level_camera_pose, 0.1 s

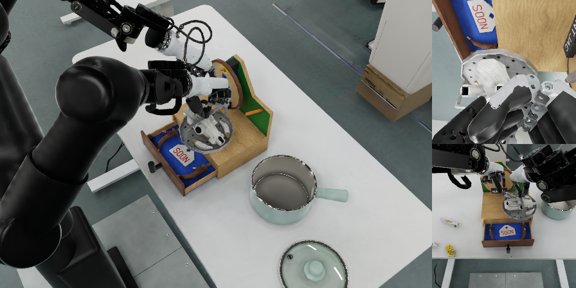R -27 771 663, -22 96 14, 56 0 83, 19, tips -66 136 178, -68 171 195, -65 125 143, -84 131 130, -103 137 119. L -45 768 729, 19 85 -49, 86 10 51, 38, tips 38 108 195, 41 179 210, 45 124 154, 66 127 145, 87 134 139. Camera 998, 0 81 59, 100 0 0
R493693416478596514556500583019t500500500i500500500m500500500r500500500l500500500 L489692432519585451586510551038t500500500i500500500m500500500r500500500l500500500

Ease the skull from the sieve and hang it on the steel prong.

R494692416478597515556500583000 L489693431519585451585510552035
